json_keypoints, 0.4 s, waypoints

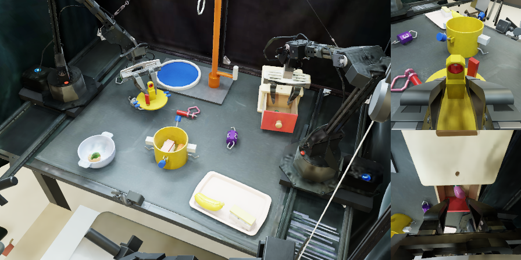R 180 -309 108, -1 0 -100, 21 -98 0, 41. L 53 132 102, -59 -71 -39, -77 64 0, 24. Camera -772 -386 948, 62 26 -74, 39 -92 0
{"right": {"points": [181.1, -309.0, 228.2, 173.7, -279.3, 108.2, 186.7, -338.9, 108.2]}, "left": {"points": [124.2, 217.2, 148.7, 36.3, 146.3, 102.6, 69.8, 118.3, 102.4]}}

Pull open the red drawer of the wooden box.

{"right": {"points": [180.1, -309.3, 175.3, 173.1, -277.5, 55.7, 185.9, -338.0, 54.9]}, "left": {"points": [124.3, 217.0, 148.9, 45.5, 138.6, 102.6, 60.9, 125.7, 102.6]}}
